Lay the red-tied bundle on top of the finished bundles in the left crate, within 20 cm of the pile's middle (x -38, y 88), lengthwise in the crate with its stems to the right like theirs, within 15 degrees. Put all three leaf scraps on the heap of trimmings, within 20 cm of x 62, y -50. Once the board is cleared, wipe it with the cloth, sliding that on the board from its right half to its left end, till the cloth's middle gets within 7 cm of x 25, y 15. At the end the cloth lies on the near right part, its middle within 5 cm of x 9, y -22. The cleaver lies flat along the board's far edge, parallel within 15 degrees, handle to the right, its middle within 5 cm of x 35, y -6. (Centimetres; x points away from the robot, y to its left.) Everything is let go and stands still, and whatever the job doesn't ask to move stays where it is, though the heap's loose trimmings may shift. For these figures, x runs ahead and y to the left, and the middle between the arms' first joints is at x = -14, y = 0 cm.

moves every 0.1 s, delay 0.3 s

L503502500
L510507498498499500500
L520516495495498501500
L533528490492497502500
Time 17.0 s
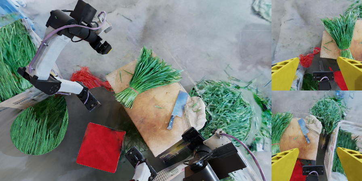C574 R569646239539586533568498426094 L458650357533589531567501425094

L542538485490495503500
L548544479490492504500
L550548471492490504500
L550551463494488505500
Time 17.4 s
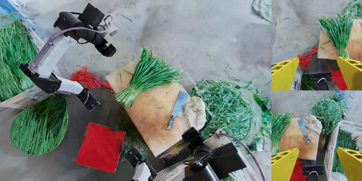C574 R569646239539586533568498426094 L466655354533591526565498424094

L546553456495487505500
L541553452497485505500
L534552451499485504500
L525549451501485503500
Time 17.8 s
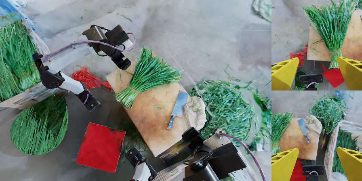C574 R569646239539586533568498426094 L483671341526595516565495425094

L517543455503486502500
L510536462504486501500
L506528472504488501500
L502519485504489501500
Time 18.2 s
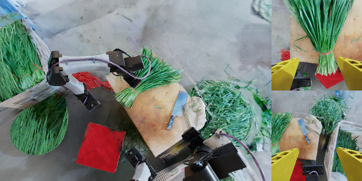C574 R569646239539586533568498426094 L494689321518597514570497428094

L499511496504492501500
L496506503504494501500
L494504505503496502500
L493504504503497503500
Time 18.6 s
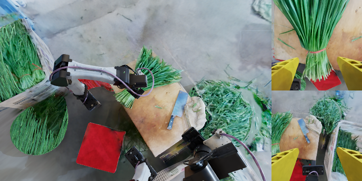C574 R569646239539586533568498426094 L498697310517597516574498433094

L493503504503498503500
L493503504503498503500
L493504503502499503500
L494503502501499503500
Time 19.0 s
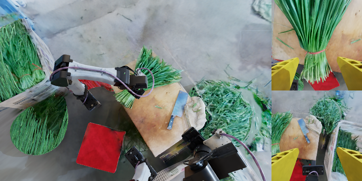C574 R569646239539586533568498426094 L498697311518597517577497436094

L496502501
L498501500
hold
hold
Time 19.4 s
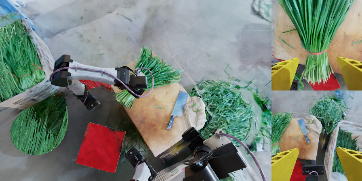C574 R569646239539586533568498426094 L497698311517597519578499437094

hold
hold
hold
hold
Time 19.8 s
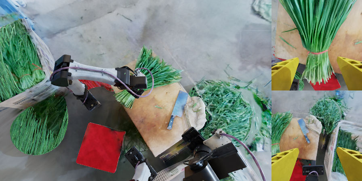C574 R569646239539586533568498426094 L497698311515597520578500437094

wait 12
L501514497
L502529494
L501540492
L500533494
L502527498
L504522500500499497500
L502524501
L500524501
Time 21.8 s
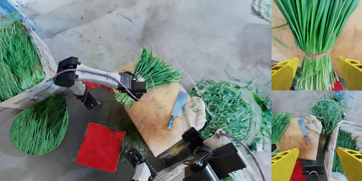C574 R569646239539586533568498426094 L496708309513597519577503436094

L500520501
L500516501
L499514501
L498514501
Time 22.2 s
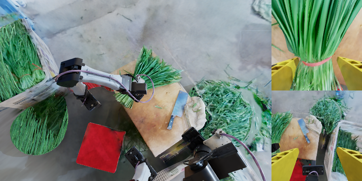C574 R569646239539586533568498426094 L497714309514597519577502436094

L497514501
L497513501
L496513501
L496510501501499500460
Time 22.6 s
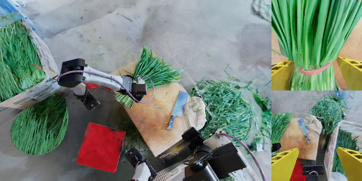C574 R569646239539586533568498426094 L498717309515597519577501436094

L495508501501499500460
L495506501500499501460
L499505499499500499460
L499505499499500499460
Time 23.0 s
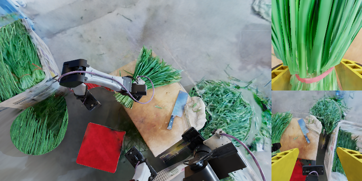C574 R569646239539586533568498426094 L497719309515597520577501437068

L499505499499501500460
L499505499499501500460
L499505499499500500460
L499505499
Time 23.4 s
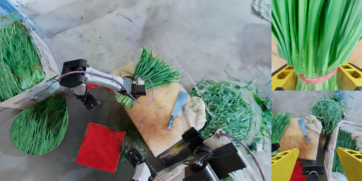C574 R569646239539586533568498426094 L497719310514597521578502437054

L499505499
L499505499
L499505499
L499505499
L499505499
L499505499
L499505499
L499505499
L499492500502501497490
L499479500506501494490
L499458505510500491490
L499438512513499488490
L501422528516497486490
L510431532515495484490
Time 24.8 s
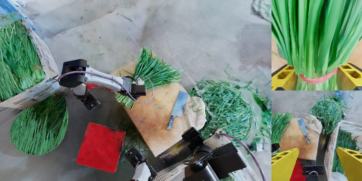C574 R569646239539586533568498426094 L496719309514597521578502437053

L518425542518494480490
L522438540518494480490
L518444542517494481490
L516449542517493482490
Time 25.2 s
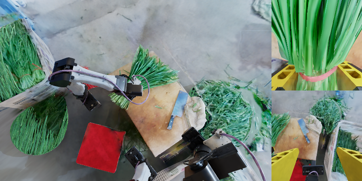C574 R569646239539586533568498426094 L490708308512597521577504436053

L515451541516494483490
L516452540516494482490
L517452538516494482490
L519452536516495481490
